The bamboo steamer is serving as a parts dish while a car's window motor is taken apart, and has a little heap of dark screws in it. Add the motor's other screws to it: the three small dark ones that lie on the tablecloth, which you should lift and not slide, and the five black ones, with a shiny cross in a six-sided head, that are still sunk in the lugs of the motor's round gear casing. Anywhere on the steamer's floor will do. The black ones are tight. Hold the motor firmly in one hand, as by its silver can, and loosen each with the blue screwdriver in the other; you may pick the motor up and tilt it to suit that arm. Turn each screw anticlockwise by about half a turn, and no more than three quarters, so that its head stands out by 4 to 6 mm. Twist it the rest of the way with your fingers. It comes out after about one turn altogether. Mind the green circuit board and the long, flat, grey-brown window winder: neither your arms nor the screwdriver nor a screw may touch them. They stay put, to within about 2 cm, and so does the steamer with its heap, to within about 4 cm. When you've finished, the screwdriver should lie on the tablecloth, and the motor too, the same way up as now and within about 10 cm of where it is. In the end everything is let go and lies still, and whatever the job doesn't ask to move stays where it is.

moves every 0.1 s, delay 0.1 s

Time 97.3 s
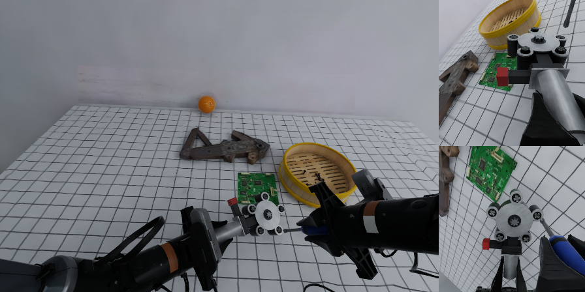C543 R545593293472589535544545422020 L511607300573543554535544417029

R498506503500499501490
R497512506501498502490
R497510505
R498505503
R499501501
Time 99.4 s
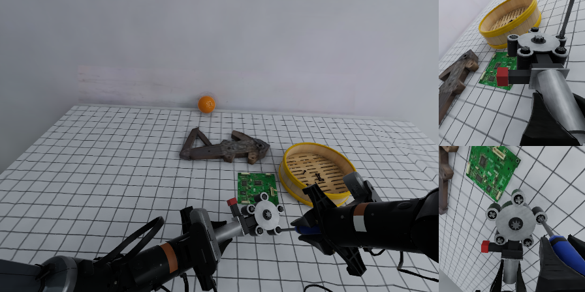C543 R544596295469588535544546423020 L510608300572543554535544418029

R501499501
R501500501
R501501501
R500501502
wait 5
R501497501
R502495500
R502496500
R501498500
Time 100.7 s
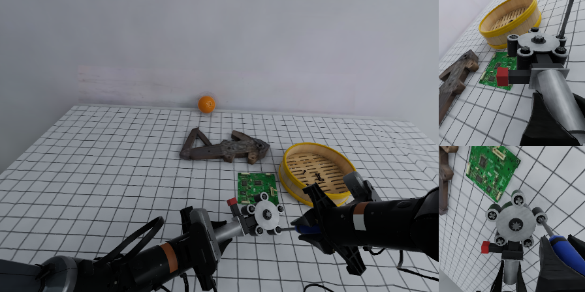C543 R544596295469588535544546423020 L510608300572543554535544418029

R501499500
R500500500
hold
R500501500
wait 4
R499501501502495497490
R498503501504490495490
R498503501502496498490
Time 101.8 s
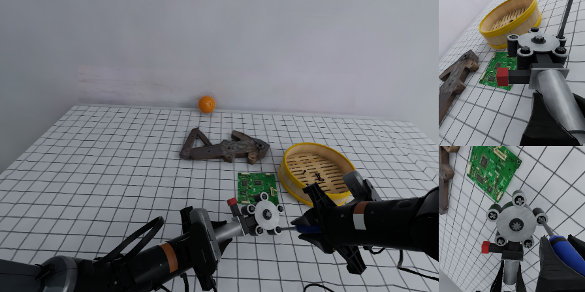C543 R544596296469588536548547425020 L510608300572543554536544418029

R499503501499504502490
R499503500498506502490
R499502499498504501490
R500501498
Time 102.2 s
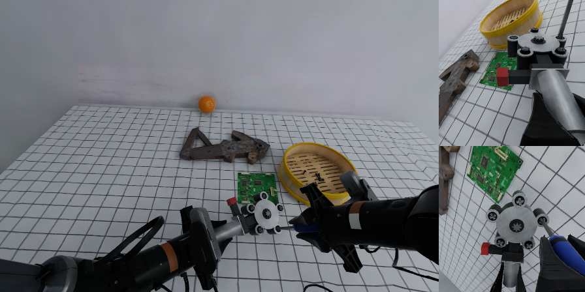C543 R544597296469588536544546423020 L510608300572543554536544418029

hold
hold
R500501498
hold
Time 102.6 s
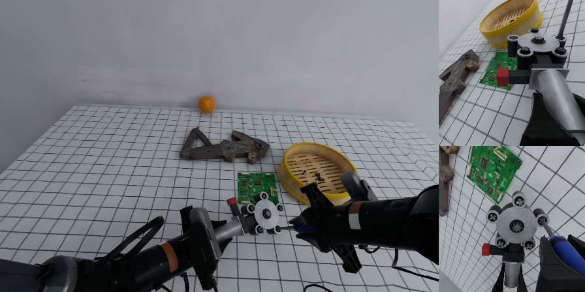C543 R544597296469588536544546423020 L510608300572543554536544418029

hold
hold
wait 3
R501501500502490496490
R500501501505481493490
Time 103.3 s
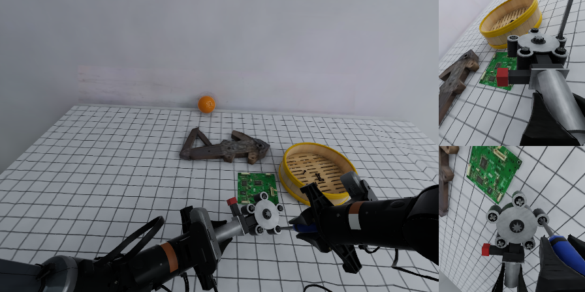C543 R544597296470588536546546425020 L511608300572543554536544418029

R499500501510470489490
R499499500512464487490
R499499500514461486490
R499499500515459485490
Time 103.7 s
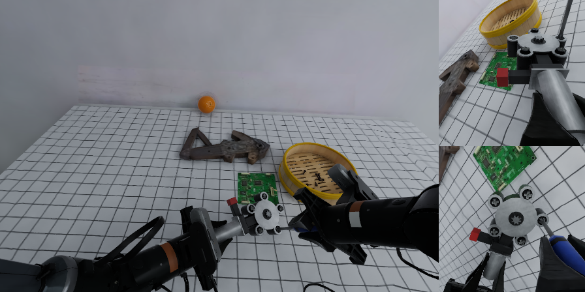C543 R543597296469589534576545452020 L511608300572543554536544418029

R499500500515458484490
R499500500516457484490
R499500500516457484490
R499500499516457484490
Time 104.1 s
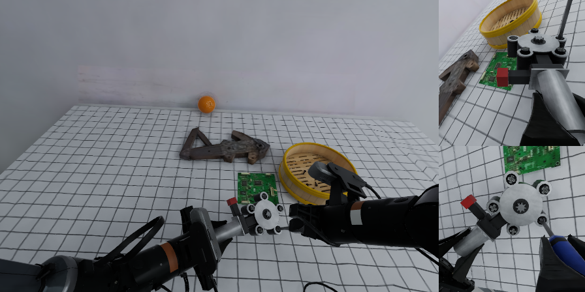C543 R543597296469589534595533500020 L511608300572543554536544418029

R499500499516458484490
R499500499515458485490
R499500499515459485490
R499499500515459485490
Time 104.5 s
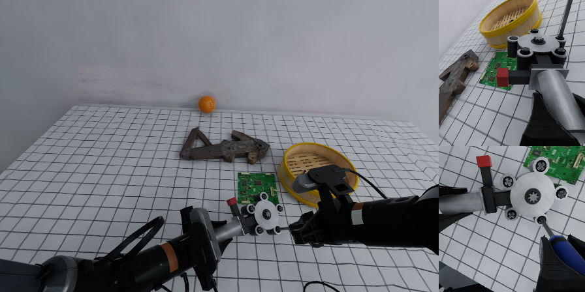C543 R543597296470589535587511549020 L511608300572543554536544418029

R499499500515460485490
R499499500514460486490
R499499499514460486490
R499499499514460486490
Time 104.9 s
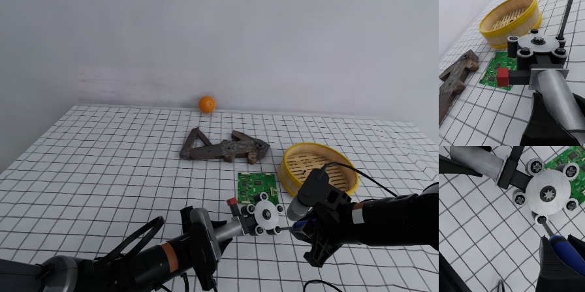C543 R543597296469589535554486583020 L511608300572543554535544418029

R499499499514460485490
R499499499515460485490
R499498499515460485490
R499498499515459485490
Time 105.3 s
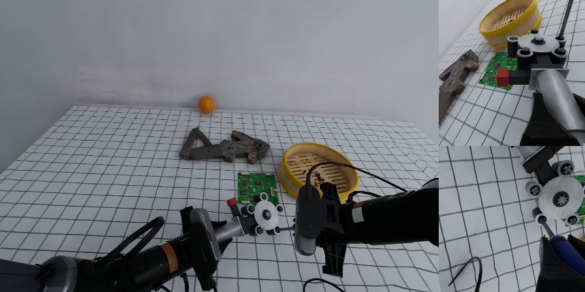C543 R543597296469589534509467594020 L511608300572543554535544418029

R499498500515459485490
R499498500515459485490
R500499500515459485490
R500499500516459485490
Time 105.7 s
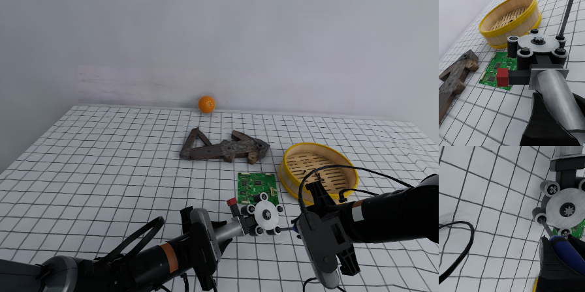C543 R543597296469589534460455580020 L511608300572543554535544418029

R500498499516459485490
R500498500516459485490
R500498500510472490490
R499498500505486495490
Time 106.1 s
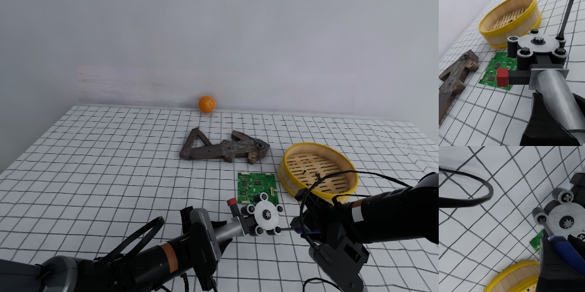C543 R543597295468589534423455545020 L511608300572543554535544418029

R500495498502496499490
R502492497
R503488495500502501490
R504484494499504502490
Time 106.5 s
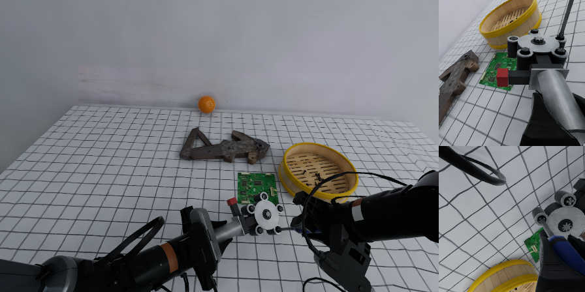C543 R544596295469589534421456542020 L511607300573543554536544418029

R503486495500504503490
R501490497500502503490
R499493499501501503490
R498493500502501503490
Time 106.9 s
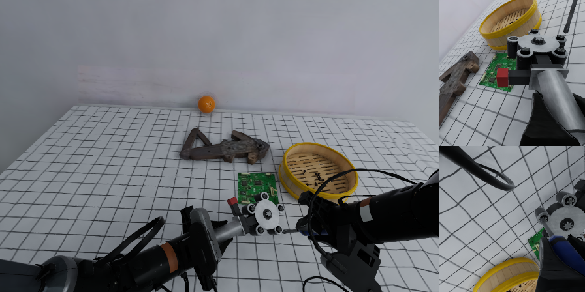C543 R545594294470590532421458545020 L511607300573542554536544418029

R498493501502501503490
R498493501502501503490
R498494501
R498495501
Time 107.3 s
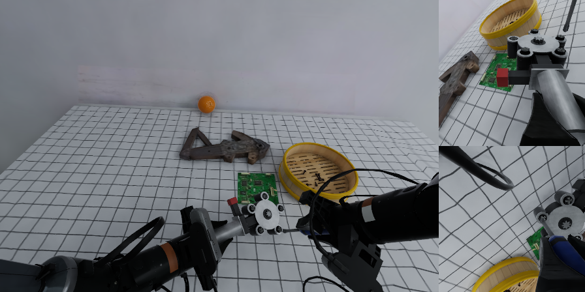C543 R545593294470589533422457544020 L511607300573542554536544418029

R499497501
hold
hold
hold
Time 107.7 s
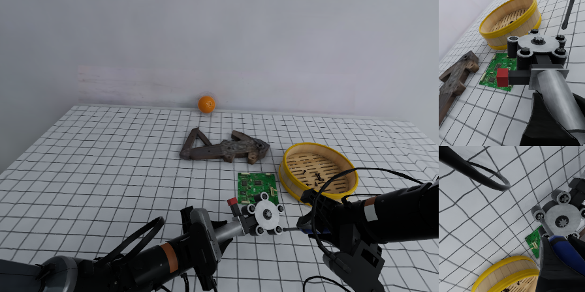C543 R545593294469589534423456545020 L511607300573543554535544418029

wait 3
R497496507493519508490
R494493514485539515490
R491489521479554521490
R490489525476559523490
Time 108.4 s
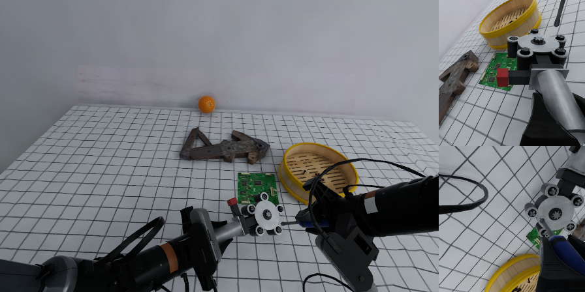C543 R543589298467587536449452571020 L511608300572543554535544418029

R490490526475560523490
R490491526474560523490
R491493522474559523490
R493494519474559524490
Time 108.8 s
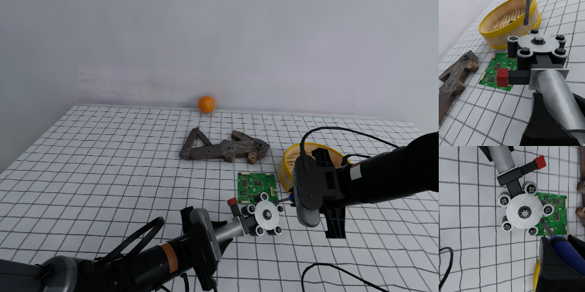C543 R540584308468587537520468593020 L511608300572543554535544418029

R494502512474560524490
R495509508474560524490
R496511506475560524490
R495511503476559524490
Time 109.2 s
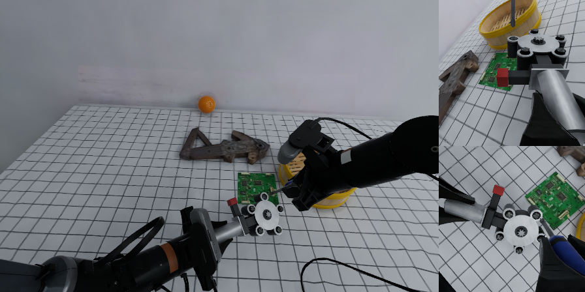C543 R539584311468588536580504560020 L511608300572543554535544418029

R497510501476559524490
R498509500476559523490
R499508500476559522490
R500507500476558522490
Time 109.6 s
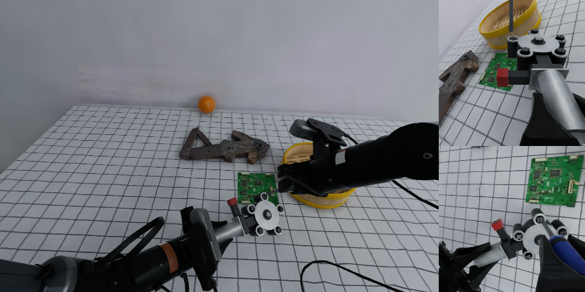C543 R538585312467588535592538491020 L511608300572543554535544418029

R500506500476558522490
R500506500476558522490
R499505500477558522490
R499504501477559522490
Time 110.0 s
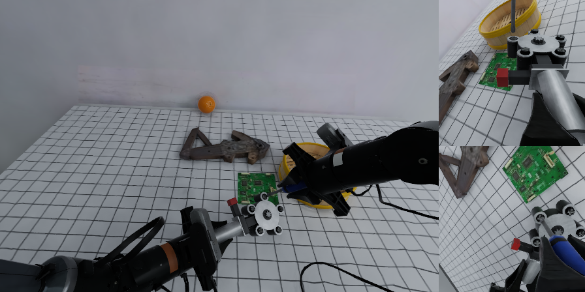C543 R538586311467588535550547428020 L511608300572543554535544418029

R500504501484539514490
R500505501491520506490
R501506499496505499490
R501507499498500497490
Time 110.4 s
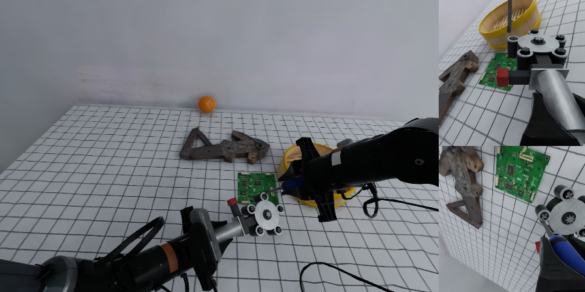C543 R538585312466587536515543411020 L511608300572543554535544418029

R501507498498499496490
R501507498498499496490
R501505498499499497490
R501503499
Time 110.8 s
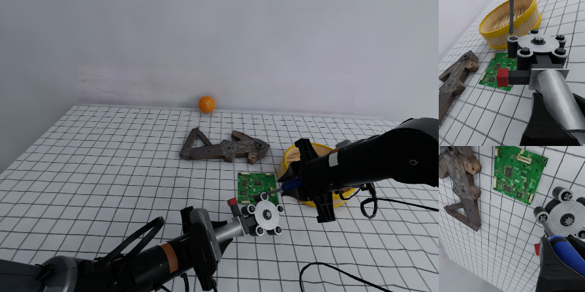C543 R538586312468588535516541410020 L511608300572543554535544418029

hold
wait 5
R499502499500499500490
R499504498500498500490
R499504498
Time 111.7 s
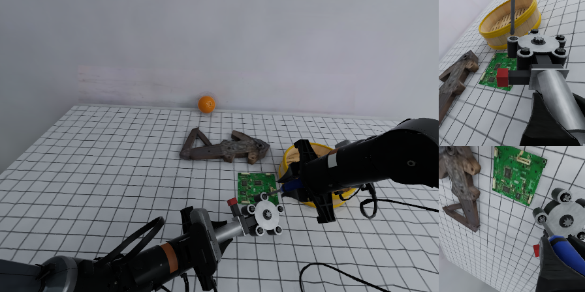C543 R538587311469588535517541411020 L511608300572543554535544418029

R498502499
R498500500
R498500501
R498499501
R498499501
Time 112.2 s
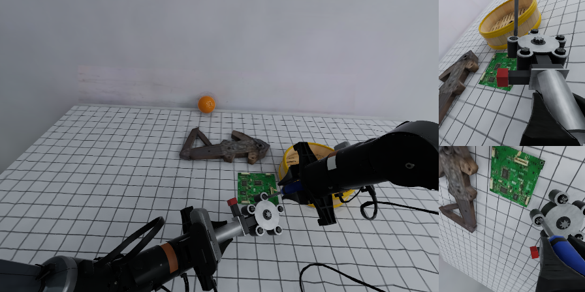C543 R538588311469589534519541411020 L511608300572543554535544418029

R497500501
R498501501
R498502501
R498502502
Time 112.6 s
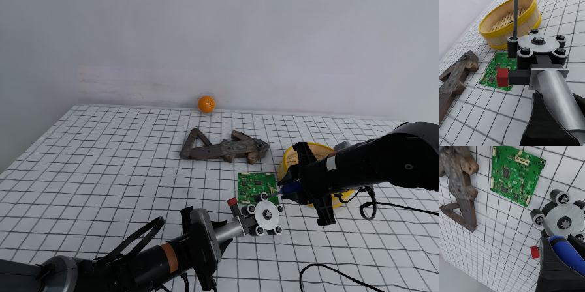C543 R538588311469589534519541411020 L511608300572543554535544418029

R498502502
R498502502
R498501501
R498501501
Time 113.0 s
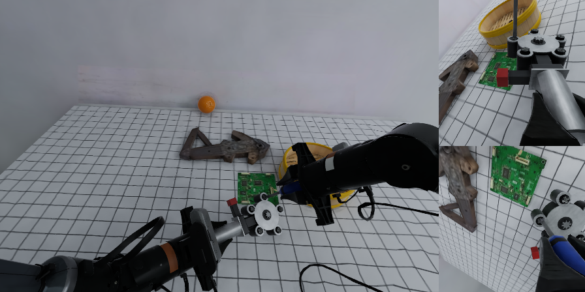C543 R538588311469589534519541411020 L511608300572543554535544417029

hold
hold
hold
R498498500
R498495499
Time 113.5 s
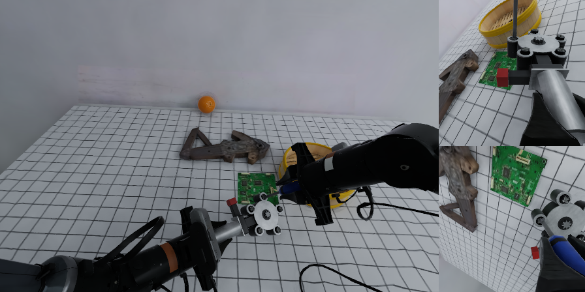C543 R538589312468588534519541411020 L510608300572543554535544417029

R498496499
R499496499
R500497500
R500497501
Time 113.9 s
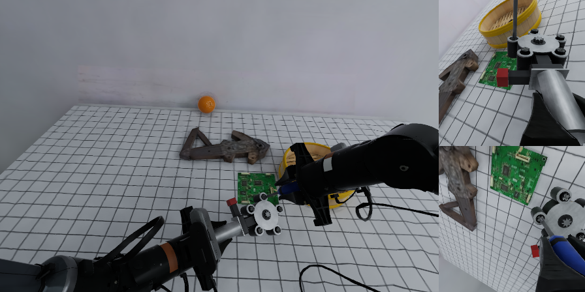C543 R537588311468588534518541411020 L510608300572543554536544418029

R500498501
hold
R500500501
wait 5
R501498501
R503496501
R502497501
R501498500
R501499500
R501500501
R500500501
R500501501
hold
hold
hold
hold
R501499500
R502497500
R503497500
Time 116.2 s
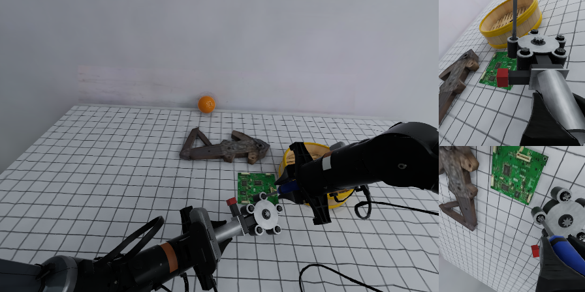C543 R537588312468588534519541411020 L510608300572543554536544418029

R502498500
R502499501
R502499501
R501500501
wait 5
R502498501
R503496500
R502497500
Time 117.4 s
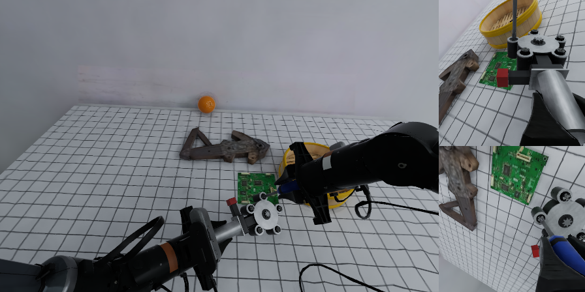C543 R537588312468588534519541411020 L510608300572543554536544418029

R502498500
R501499500
hold
R500500500 L498501501
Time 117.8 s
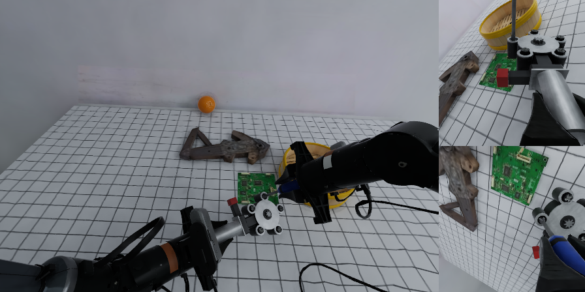C543 R537588312468588534519541411020 L511607300573542554535544418029

R500500501 L498501501
L498501501
L498502501
L499501501
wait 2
R500500500503491497490
R500502500507483494490
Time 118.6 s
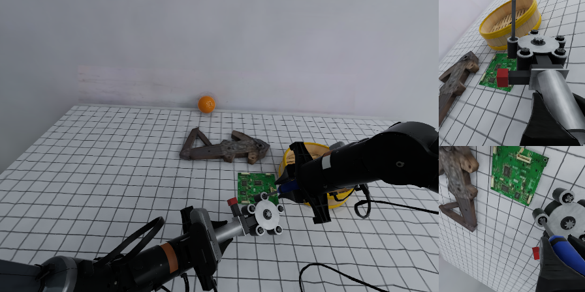C543 R537589312468589534521541411020 L511607300573542554535544418029

R500501500511472490490
R500500500514466487490
R501499499516462485490
R501499499517460484490
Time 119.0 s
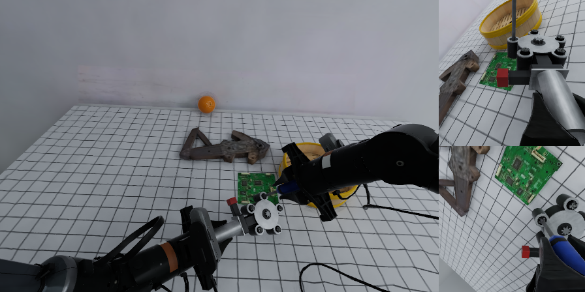C543 R537589313467588534554547430020 L510607300572543554536544418029

R501499498517458483490
R501498498517458483490
R501497498517458483490
R502497497517458483490
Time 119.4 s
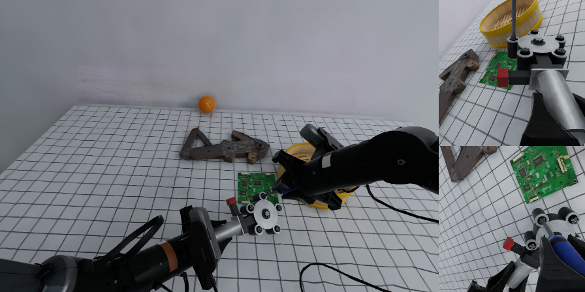C543 R536589313467588534585543470020 L510608300572543554536544418029

R502498497517457483490
R502498497517457483490
R502498497517458483490
R502497497517459484490
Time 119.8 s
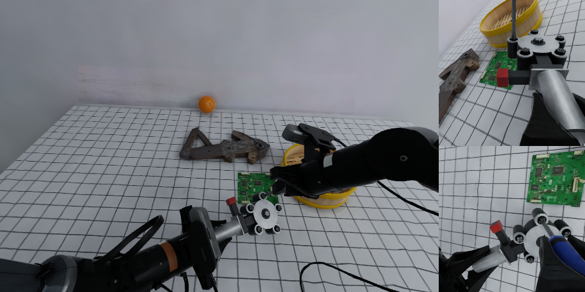C543 R536589313467588534594527520020 L510608300572543554536544418029

R502498497516460484490
R501497497516460484490
R501497497516460484490
R501497497516459484490
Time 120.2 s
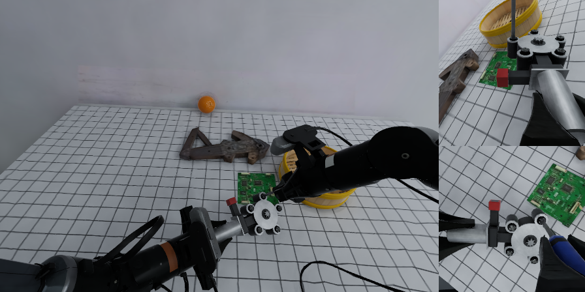C543 R536589313467588535577504563020 L510608300572543554536544417029

R501497497516459484490
R501497498516460484490
R500498498515460484490
R500498498515460484490
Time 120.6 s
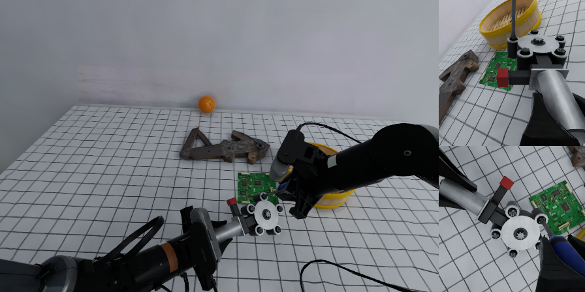C543 R537588312467588535540480589020 L511608300572543554535544418029

R500498498516459483490
R500498498516459483490
R500499498516459483490
R500499498516459483490
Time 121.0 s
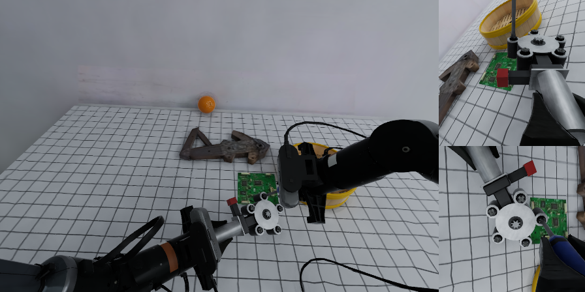C543 R537588312467588535492461592020 L511607300572543554536544418029

R500499498516459483490
R500499498516460483490
R501499498516460483490
R501499498516459483490
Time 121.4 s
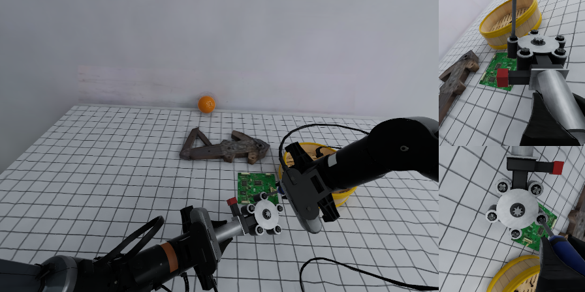C543 R537588312466588535447452570020 L511607300572543554536544418029

R501499498510472488490
R500499498505485493490
R502495497501495497490
R503492495
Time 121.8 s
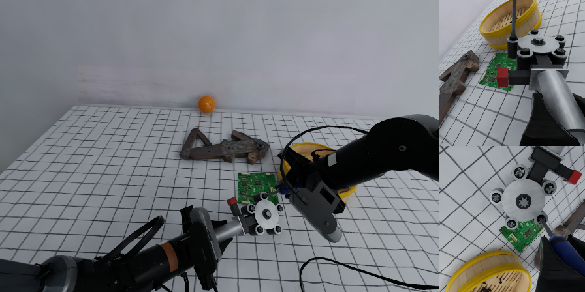C543 R537588312466588534428452551020 L511607300572543554536544418029

R505488493499501499490
R506484491499503500490
R508480489499503501490
R509478488
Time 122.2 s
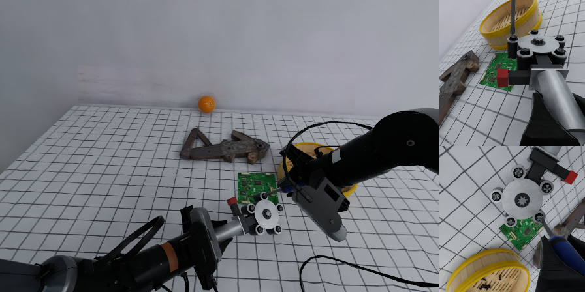C543 R538584311466588535429452551020 L511607300572543554536544418029

R508485490
R505491492
R504496494
R503496495
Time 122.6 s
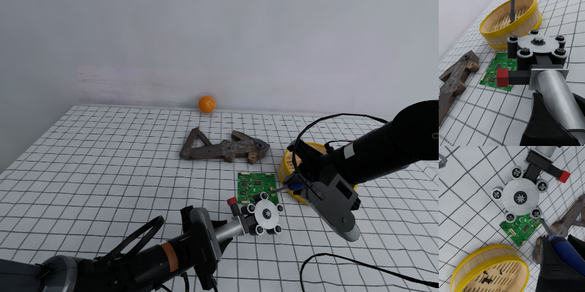C543 R539581310466588535429452551020 L511607300572543554536544418029

R503496495
R503496495
R503497496
R502499498
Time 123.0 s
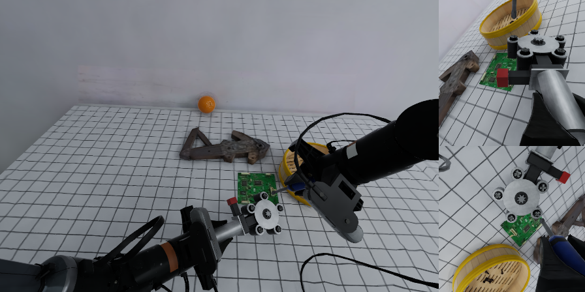C543 R540580309466588534429453552020 L511607300572543554536544418029

hold
hold
hold
R515504505502513503490
R529507510505526507490
